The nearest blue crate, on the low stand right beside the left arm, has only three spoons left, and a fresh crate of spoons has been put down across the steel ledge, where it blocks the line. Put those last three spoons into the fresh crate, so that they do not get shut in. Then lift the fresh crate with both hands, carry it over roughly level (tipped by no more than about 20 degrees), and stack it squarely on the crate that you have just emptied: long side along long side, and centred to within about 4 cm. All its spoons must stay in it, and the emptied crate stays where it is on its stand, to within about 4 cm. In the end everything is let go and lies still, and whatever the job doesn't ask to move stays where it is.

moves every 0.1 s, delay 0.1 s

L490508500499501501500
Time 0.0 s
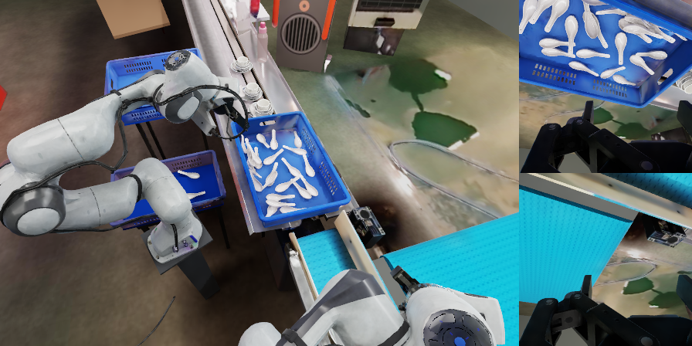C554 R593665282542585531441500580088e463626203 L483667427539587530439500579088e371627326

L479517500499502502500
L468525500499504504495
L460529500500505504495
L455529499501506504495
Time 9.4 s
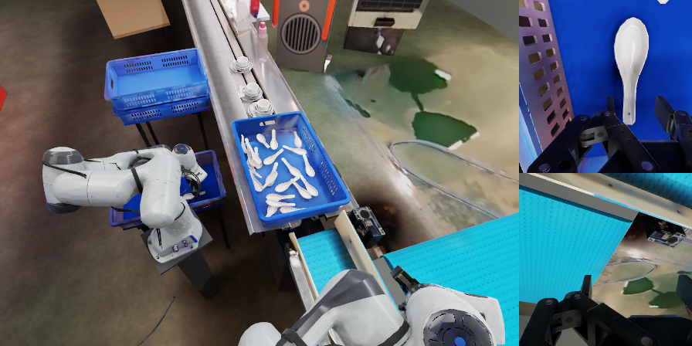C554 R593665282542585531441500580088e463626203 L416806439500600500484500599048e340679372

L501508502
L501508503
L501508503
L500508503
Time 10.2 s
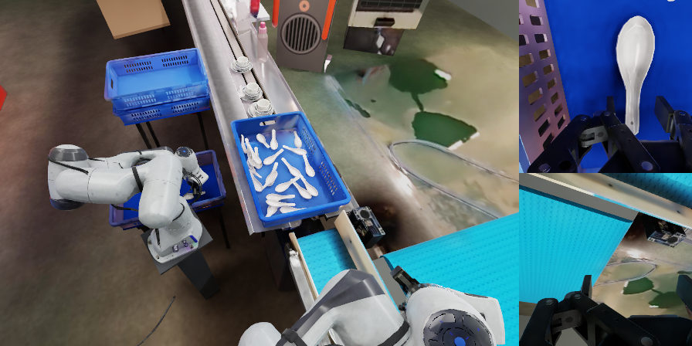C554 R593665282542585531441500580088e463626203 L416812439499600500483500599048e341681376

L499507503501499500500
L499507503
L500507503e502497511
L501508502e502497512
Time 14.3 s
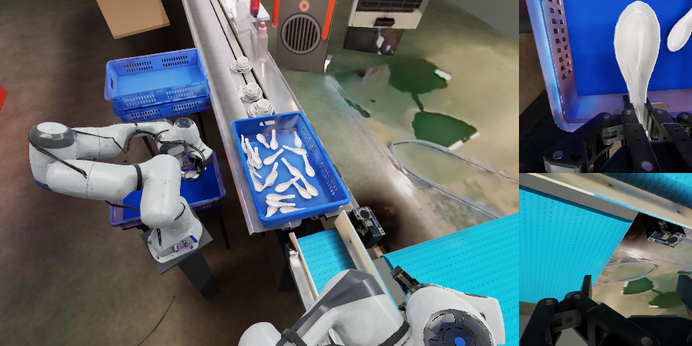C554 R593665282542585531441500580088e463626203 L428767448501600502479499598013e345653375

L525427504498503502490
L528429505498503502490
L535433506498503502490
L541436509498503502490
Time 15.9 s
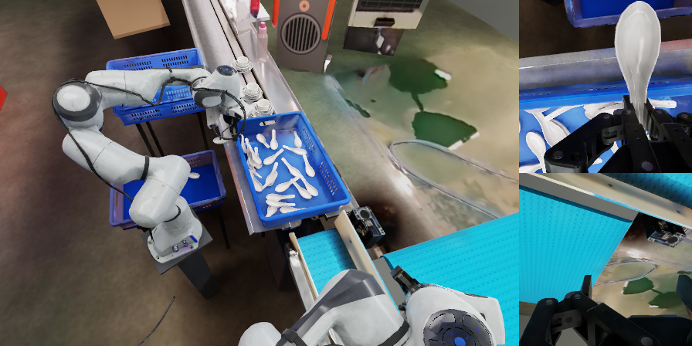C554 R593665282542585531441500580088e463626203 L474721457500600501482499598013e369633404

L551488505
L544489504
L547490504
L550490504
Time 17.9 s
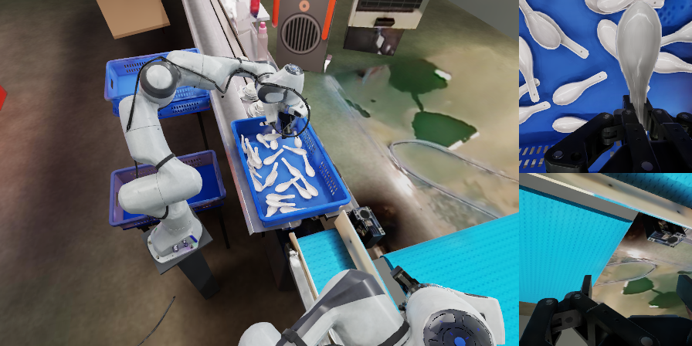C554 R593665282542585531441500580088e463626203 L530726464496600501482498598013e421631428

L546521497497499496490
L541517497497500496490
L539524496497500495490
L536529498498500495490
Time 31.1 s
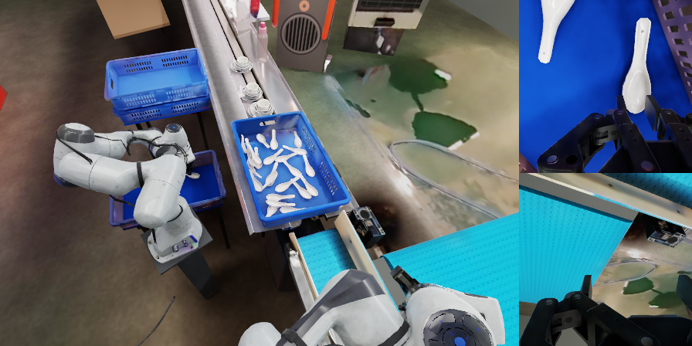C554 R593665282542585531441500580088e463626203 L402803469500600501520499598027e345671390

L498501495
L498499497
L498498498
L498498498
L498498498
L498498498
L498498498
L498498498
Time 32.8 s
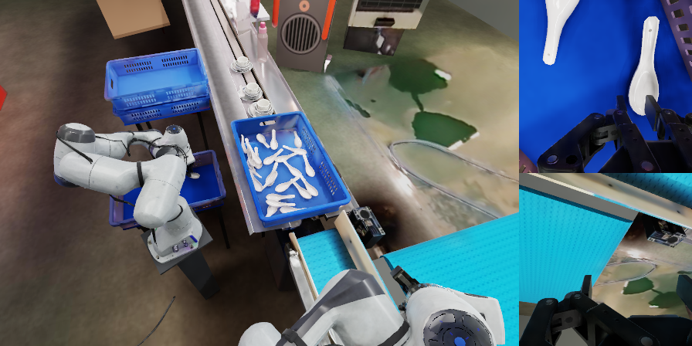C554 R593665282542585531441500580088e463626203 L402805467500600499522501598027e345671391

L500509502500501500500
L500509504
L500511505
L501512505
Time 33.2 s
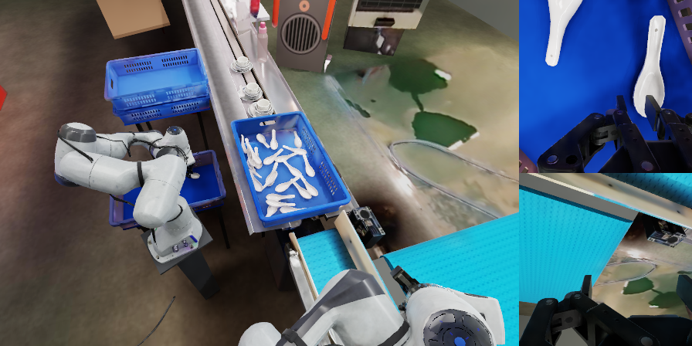C554 R593665282542585531441500580088e463626203 L402806467499600498523502597027e345671392

L502512505
L503513506
L504514507
L505514507502500499500
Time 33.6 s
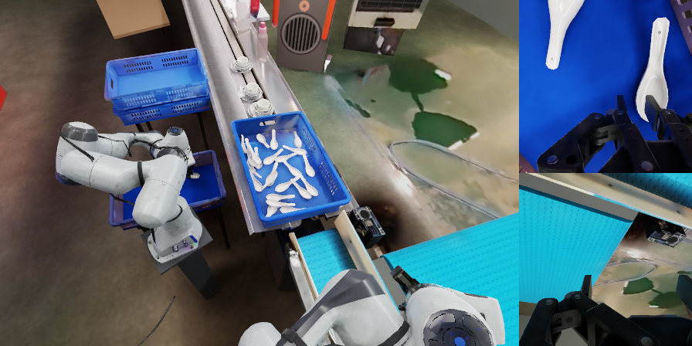C554 R593665282542585531441500580088e463626203 L401808466498600497523503597027e346671393

L506515507502500498500
L507516507502500498500
L507516507503499497500
L507518507502499497500
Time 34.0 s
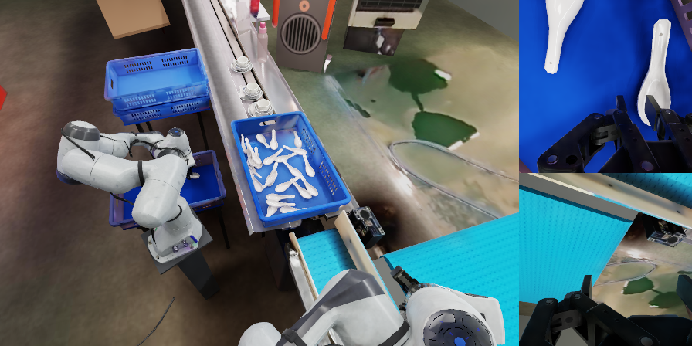C554 R593665282542585531441500580088e463626203 L400810466497600497524503597027e346672394

L508519507502498497500
L508518507502498497500
L509518508502498497500
L509519507502498497500
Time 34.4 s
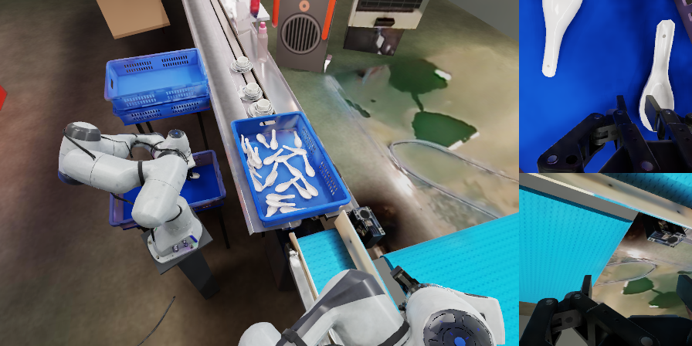C554 R593665282542585531441500580088e463626203 L400812466497600497525503597027e346673394

L508518507502498497500
L508518507502498497500
L508519507502498497500e502518505
L500500500500500500500
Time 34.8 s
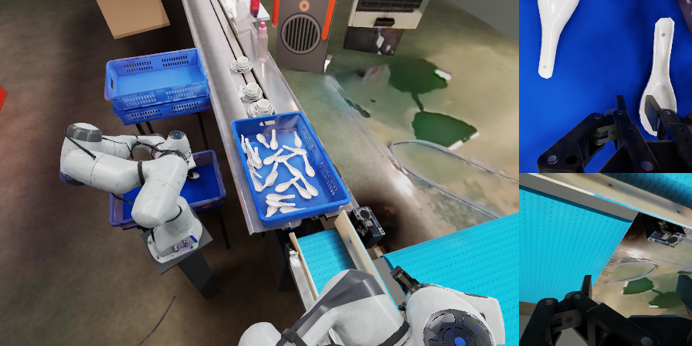C554 R593665282542585531441500580088e463626203 L400814466497600498525503597027e346675395

L500500500
hold
hold
L500499499500500500473
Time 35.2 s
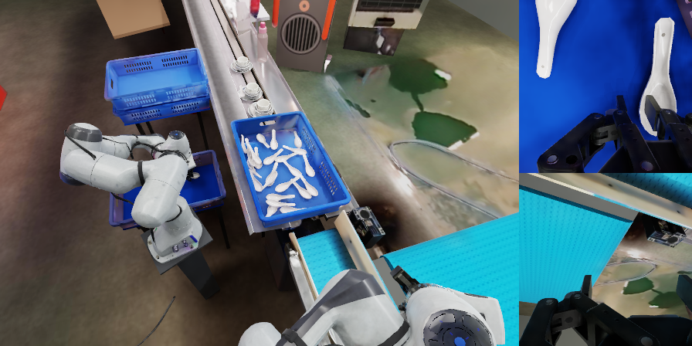C554 R593665282542585531441500580088e463626203 L400814467498600498525503597027e346675395

L500498499500500500473
L500498499500500500474
L500498499500500500489
L500498499
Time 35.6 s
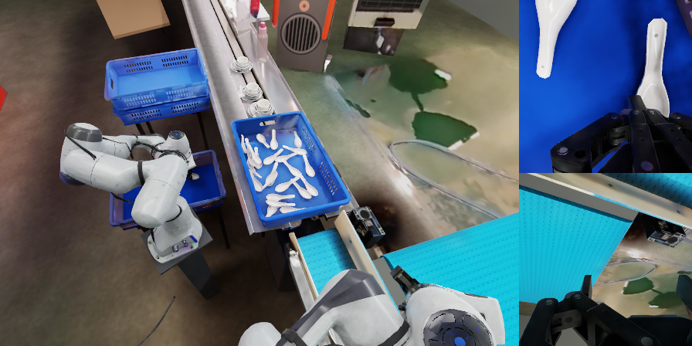C554 R593665282542585531441500580088e463626203 L400814467498600498525503597000e346675395

L500498499
L500498499
hold
hold
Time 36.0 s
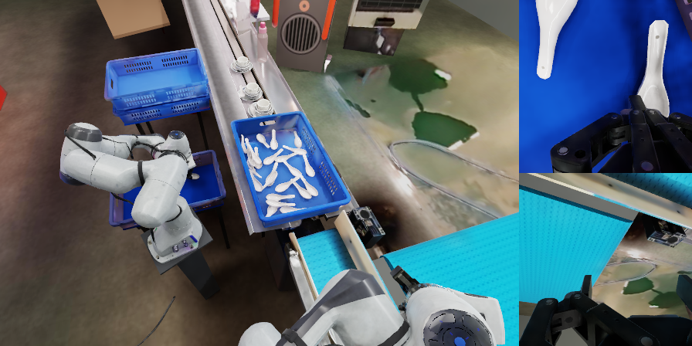C554 R593665282542585531441500580088e463626203 L400814467498600498525503597000e346675395

L501499499
L501499499
hold
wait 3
L502497501500500500539
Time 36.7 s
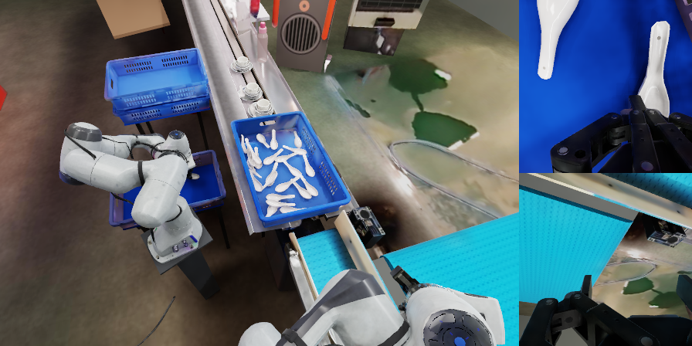C554 R593665282542585531441500580088e463626203 L400813467497600498525503597000e346674395

L503494502500500500539
L503493502500500501539
L504492504501500501540
L504492504501500501533
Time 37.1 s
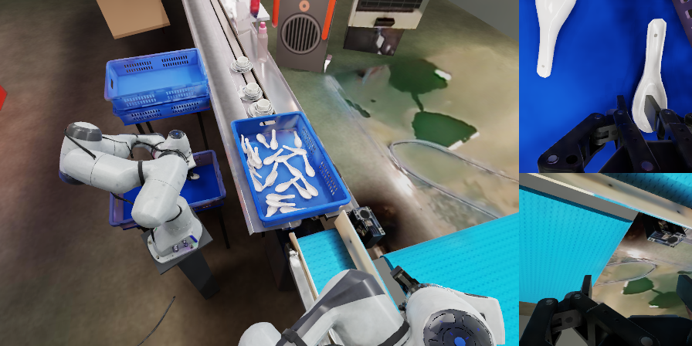C554 R593665282542585531441500580088e463626203 L401812467497600499526502597032e347674395

L504493504501499501520
L504494505501499502511
L505496506
L505497506
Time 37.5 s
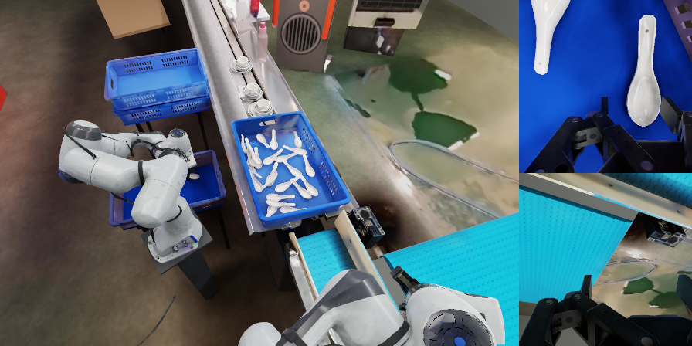C554 R593665282542585531441500580088e463626203 L402811468497600500527501596061e347673396

L506498506501498502500
L506499507501498503500
L504500507501497503500
L504501508501497503506
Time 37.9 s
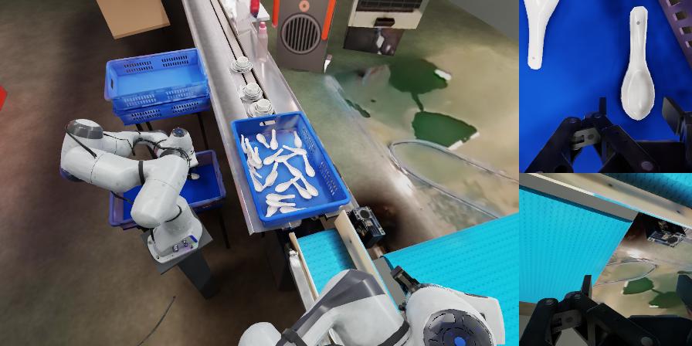C554 R593665282542585531441500580088e463626203 L405810469497600500528500596063e348672397

L503502509501497504506
L501502509501498504506
L500505510501498504500
L499507511502498504500
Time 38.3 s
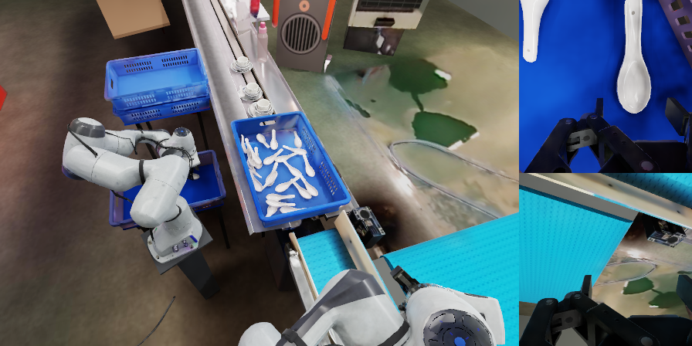C554 R593665282542585531441500580088e463626203 L407810470497600500529501596069e349672399

L498508511502497503500
L497511510502497503500
L496514509502497503500
L496515508502497503500
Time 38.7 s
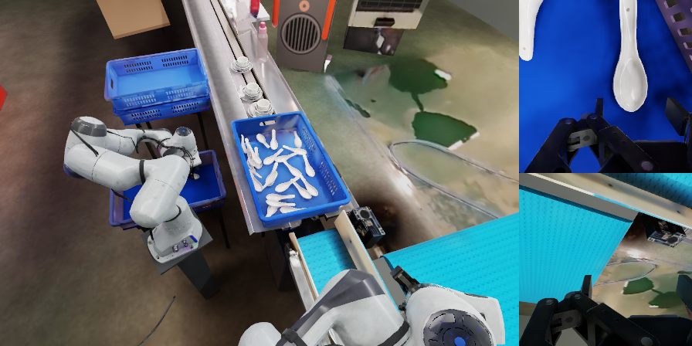C554 R593665282542585531441500580088e463626203 L407810471496600500529501596069e349672401

L496517507502497502500
L497519508502497502500
L498519508502497501500
L500520509502497501500
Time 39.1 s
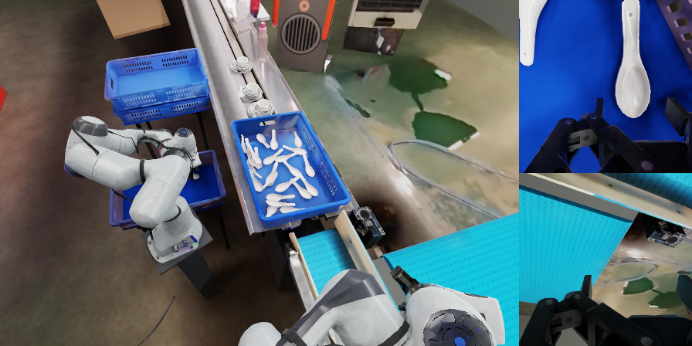C554 R593665282542585531441500580088e463626203 L406812470494600500529501596069e350673401

L502521509502497500500
L503521509502497500500
L504522509502497499500
L505524510502496499500
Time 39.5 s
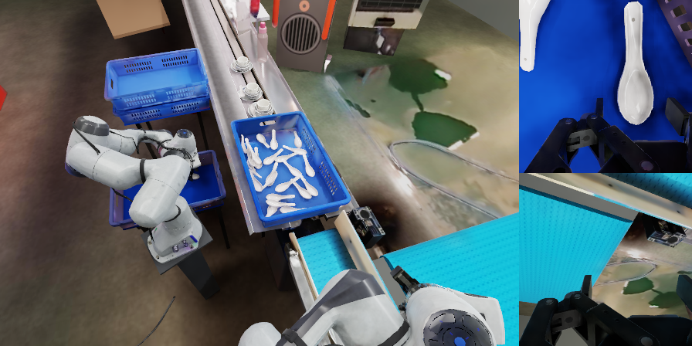C554 R593665282542585531441500580088e463626203 L405813470493600500529502596069e350673402

L505523510502496499500
L505524510502496499500e503524506
L505525509503497499500e503523507
L505524509503497499500
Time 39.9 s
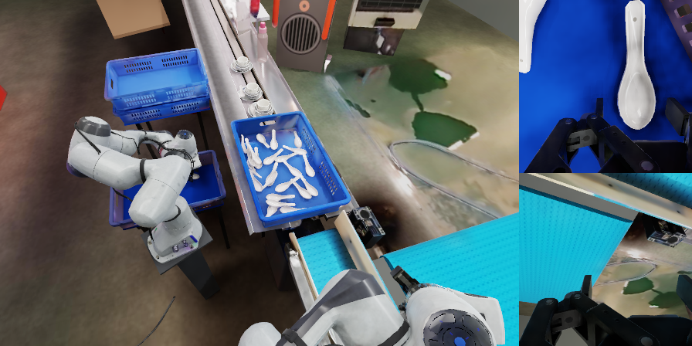C554 R593665282542585531441500580088e463626203 L405816470493600500529502596069e351675403

L505524509503497499500
L505523509502497499500
L505523509502497499500
L505524509502497498500
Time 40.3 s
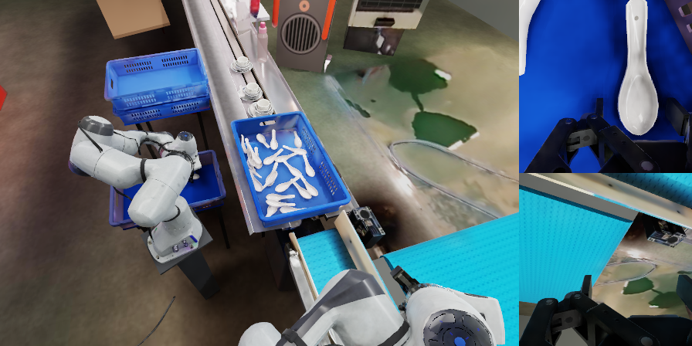C554 R593665282542585531441500580088e463626203 L405818471492600500529502596069e351675405

L505525508503497498500
L505525508502497498500e504522507
L500500500500500500500
L500500500
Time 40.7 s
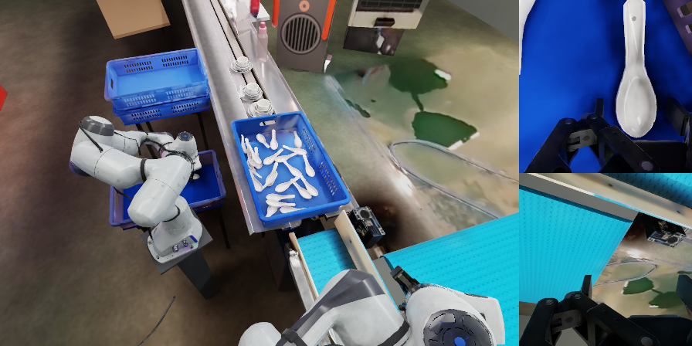C554 R593665282542585531441500580088e463626203 L405819471493600501529502596069e352676405

hold
hold
L500498500500500500460
L500496500500500500460
L500497500500500500460
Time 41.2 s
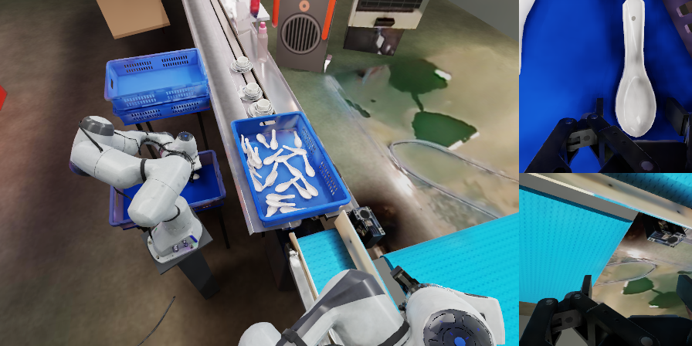C554 R593665282542585531441500580088e463626203 L405818472493600501529501596060e352676405

L499499496499500500460
L499501495499500500460
L499501495499499500460
L498501495499499500460
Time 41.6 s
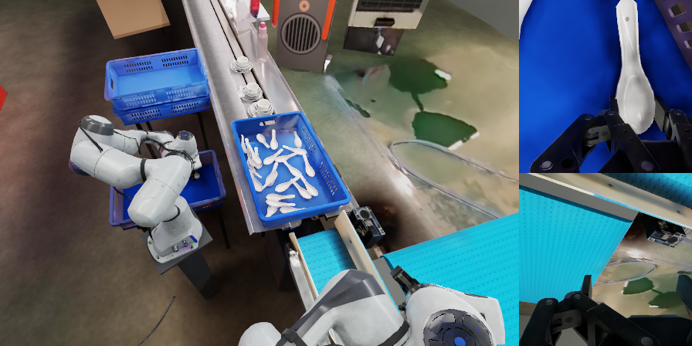C554 R593665282542585531441500580088e463626203 L405817472493600502530501596041e352675405

L498501496
L498501496
L498501496
L498501496
L498501496
L498501496
L499501496
L500501497
hold
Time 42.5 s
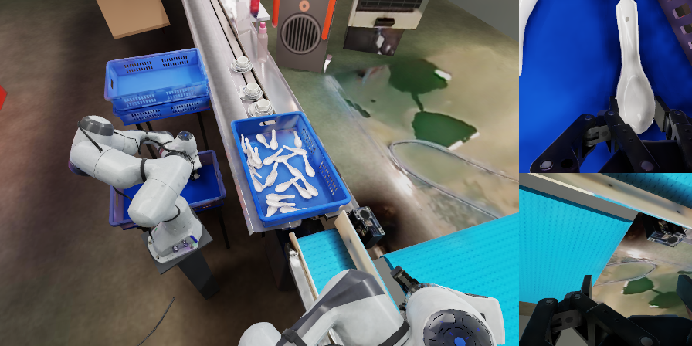C554 R593665282542585531441500580088e463626203 L405817471492600501529501596041e351675404

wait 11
L502487501
L503474501
L504451501
L503433499
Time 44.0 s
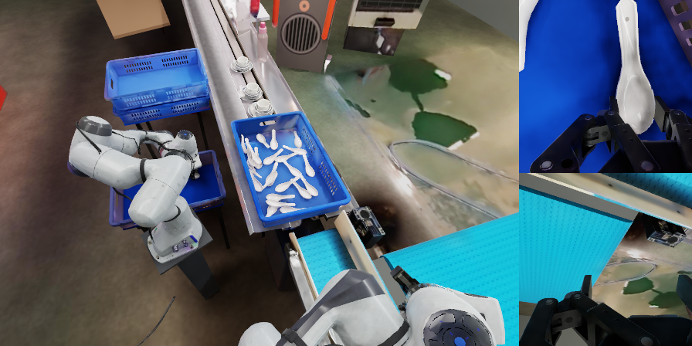C554 R593665282542585531441500580088e463626203 L406814472494600501528501596041e351673403

L502420499
L502415499500503503490
L507415500500503504490
L512419503500503505490
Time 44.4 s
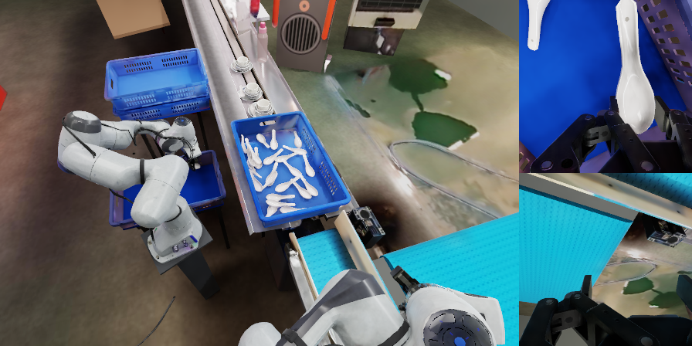C554 R593665282542585531441500580088e463626203 L411790474497600501526500596041e350660398

L516422505500503505490
L518425508500502504490e518450492
L520426510500502503490e518456492
L521427511
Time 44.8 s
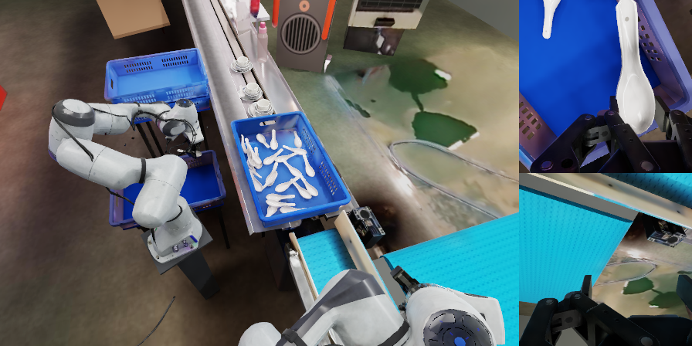C554 R593665282542585531441500580088e463626203 L417766477494600500527501596041e354647395

L524429512
L528431513
L535435515
L540438518
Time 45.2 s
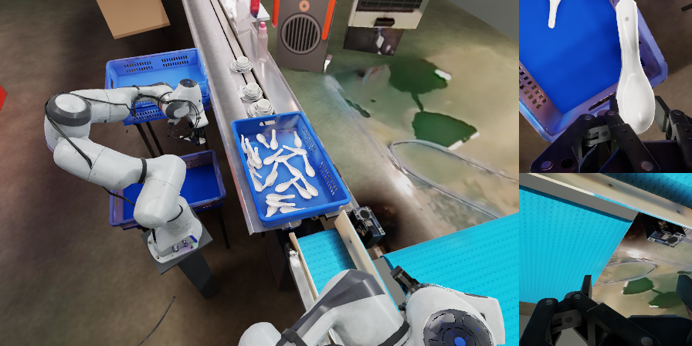C554 R593665282542585531441500580088e463626203 L425747479495600500527502596041e357639393

L548442521
L555446524
L557457524502499502490
L555466523502498502490
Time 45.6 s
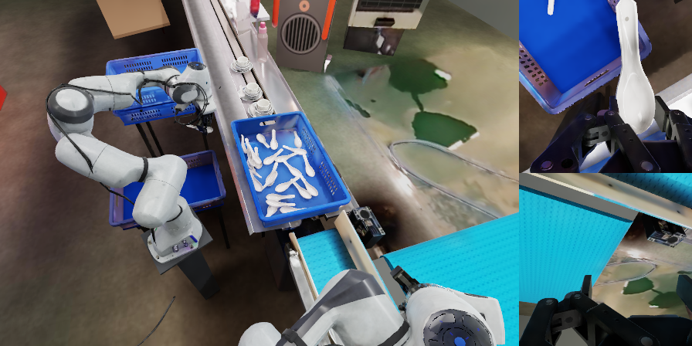C554 R593665282542585531441500580088e463626203 L440729482495600500530501595041e363634397

L552472521502497502490
L539479518501497501490
L539481517501497501490
L542483517501497501490
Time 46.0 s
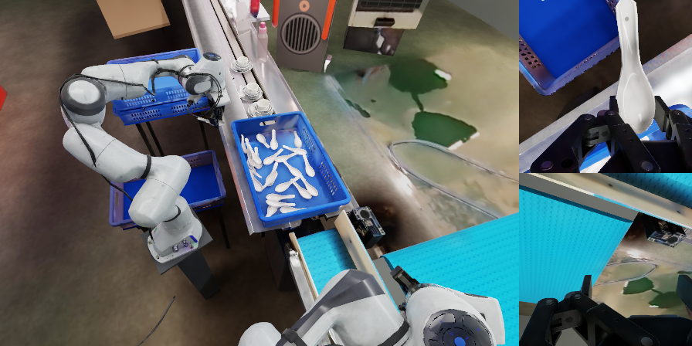C554 R593665282542585531441500580088e463626203 L451724484494600500530502595041e370631403

L549483517501497501490
L543486517502497501490
L546488517502497501490
L548490517502497501490
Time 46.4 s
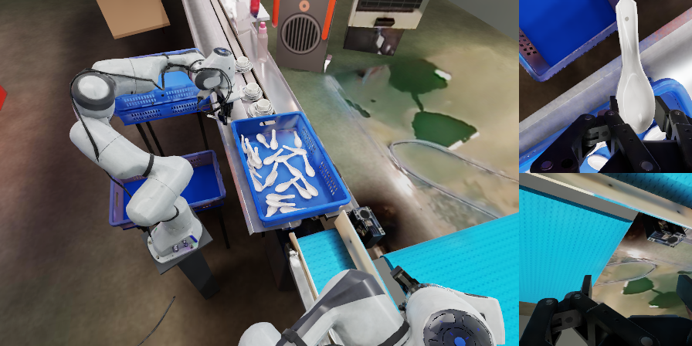C554 R593665282542585531441500580088e463626203 L463720486494600500530502595041e377630410

L552490517502497501490
L544491516502497501490
L546492516502497501490
L548492516502496501490
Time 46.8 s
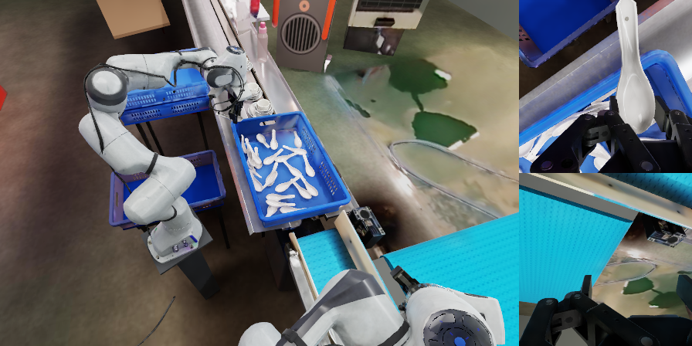C554 R593665282542585531441500580088e463626203 L474720487494600500530502595041e383630416

L553493516502496500490
L545492515502496500490
L547492515502497501490
L549491515502497500490
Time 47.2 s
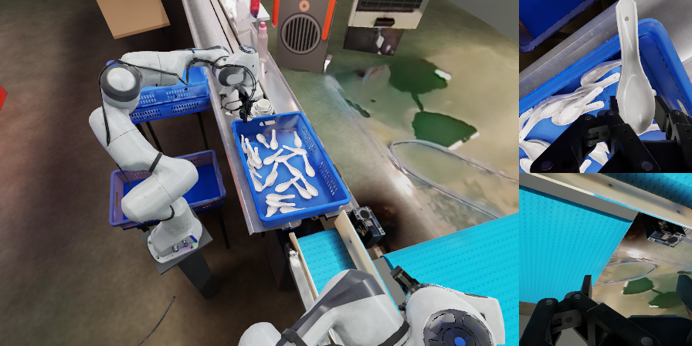C554 R593665282542585531441500580088e463626203 L485720488494600500530502596041e392631421

L555491515502497500490
L548492514502497500490
L550492513502497500490
L553493513502496499490
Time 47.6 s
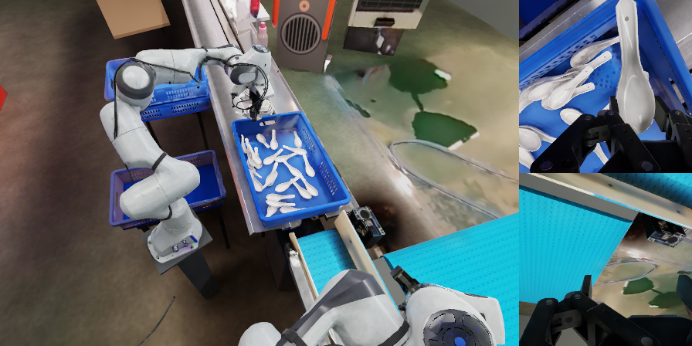C554 R593665282542585531441500580088e463626203 L498720490492600501530502595041e403632426

L557493514502496499490
L550493512501496498490
L552498512501497498490
L555503512500497497490
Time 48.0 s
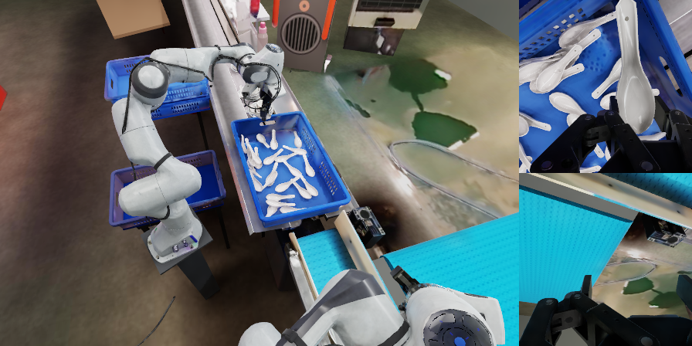C554 R593665282542585531441500580088e463626203 L509719491491600502529501596041e413634430

L559509512500497497490
L553509510500497497490
L551517509500497496490
L549524511500497496490
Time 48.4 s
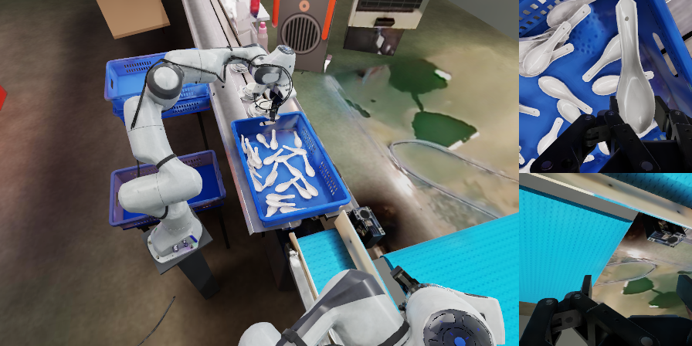C554 R593665282542585531441500580088e463626203 L519722492490600502529501596041e422637432

L549530513501497496490
L544525514502497496490
L541530515503497496490
L538534516504497496490
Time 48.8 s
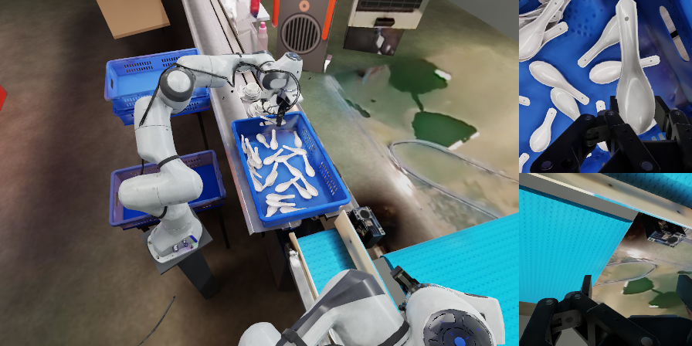C554 R593665282542585531441500580088e463626203 L526731491490599498529504596041e429643435

L537539517504497496490
L533529516504498496490
L532530515505498496490
L530529516505498496490
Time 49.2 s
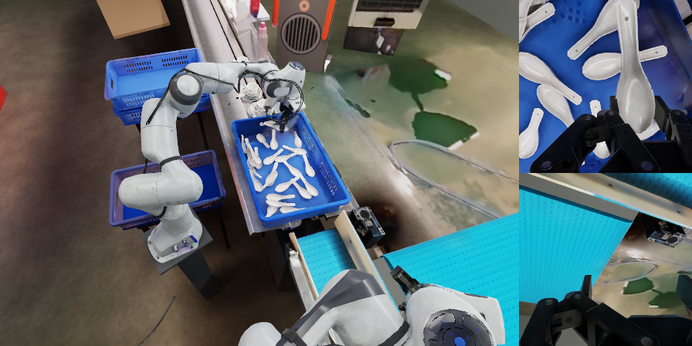C554 R593665282542585531441500580088e463626203 L530742492490599497528506596041e433650438

L529529516506498496490
L527520515506498496490
L526517515506498496490
L524514515506498496490
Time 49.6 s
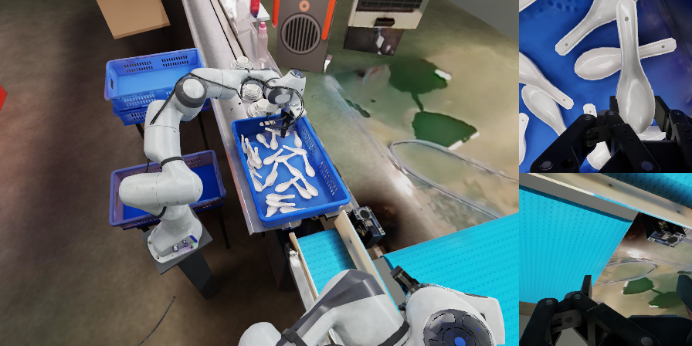C554 R593665282542585531441500580088e463626203 L532751492491599497528506596041e435654439

L522513516506498496490
L522512515506498497490
L522510515506498497490
L522508515506498497490
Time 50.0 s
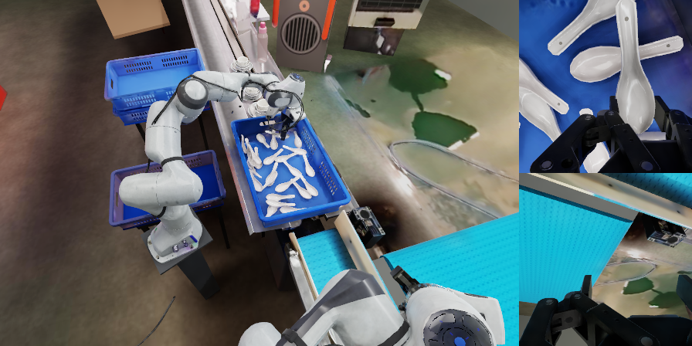C554 R593665282542585531441500580088e463626203 L532755492490599496528506596041e436657440

L523508515506498496490
L522508515507498496490
L522508515507498496490
L521505514506498497490
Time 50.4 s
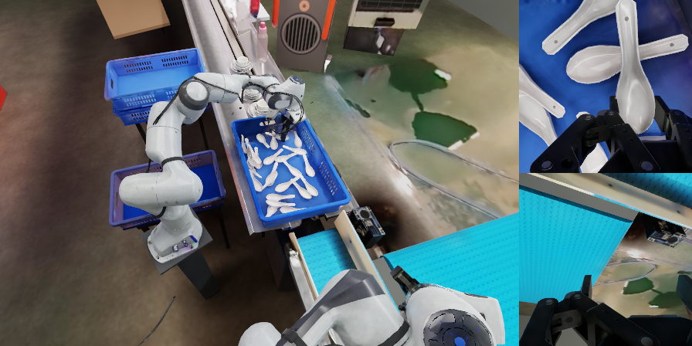C554 R593665282542585531441500580088e463626203 L532758492491600497527506596041e436658440

L521502514506499497490
L521500514506499497490
L521498515507499497490
L521498515507499497518
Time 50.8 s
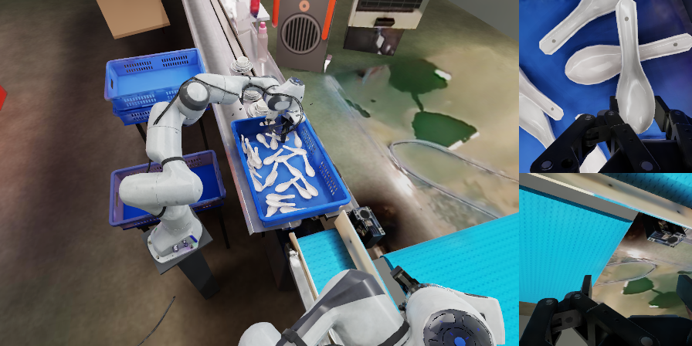C554 R593665282542585531441500580088e463626203 L532759492491600496527506596041e436659440

L521498515506499497518
L521498514506499497518
L521498514506499497514
L521499514506499497500
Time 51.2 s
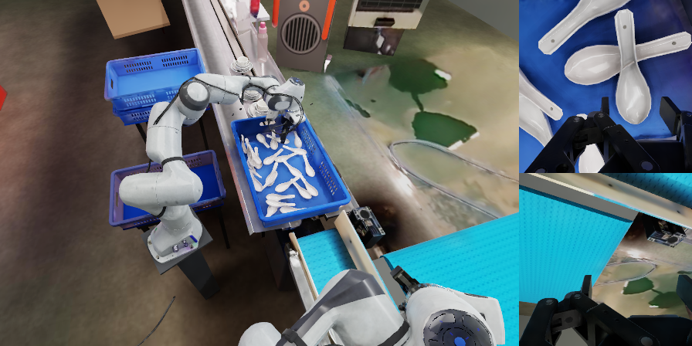C554 R593665282542585531441500580088e463626203 L532759492491600497527506596059e436659440

L520499514506499497500
L520499514506499497500
L520499514506499497500
L520499514506499497500
L520499514506499497500
L518499512505498497500
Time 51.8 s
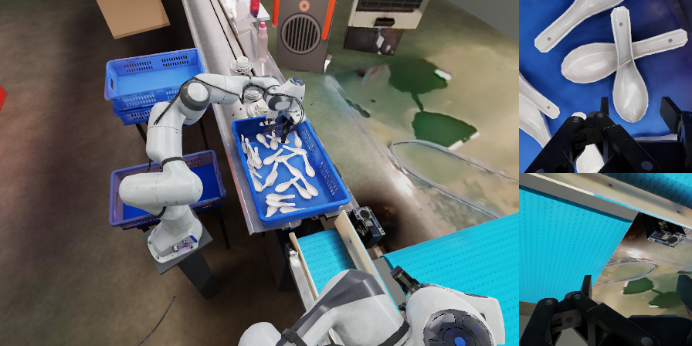C554 R593665282542585531441500580088e463626203 L534759494492600499528503596059e437659440

L513500508503499498500
L507500504
L502500504
L500500503
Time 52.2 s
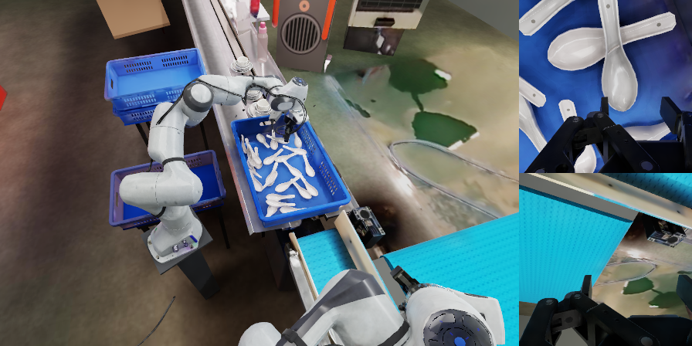C554 R593665282542585531441500580088e463626203 L537759495493600501527501596059e439660440

L500499503
L501499502
L501499502
L501499502
L501499502
L501499502
L501499502
hold
